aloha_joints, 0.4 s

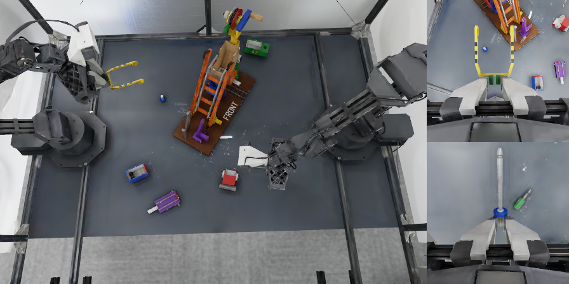R joints 24 4 37 -2 50 34, -126 -205 55, 2 -4 -100, 99 -12 3, 9. L joints 19 -50 34 3 76 -1, 68 277 299, 17 -47 -86, -94 -33 0, 18. Camera -319 -13 968, 30 1 -95, -2 -100 -1
[0.333, -0.870, 0.594, 0.050, 1.323, -0.022, 0.29, 0.419, 0.071, 0.650, -0.026, 0.880, 0.601, 0.15]

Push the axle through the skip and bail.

[0.333, -0.870, 0.594, 0.050, 1.323, -0.022, 0.00, 0.590, 0.120, 0.565, -0.026, 0.878, 0.700, 0.00]
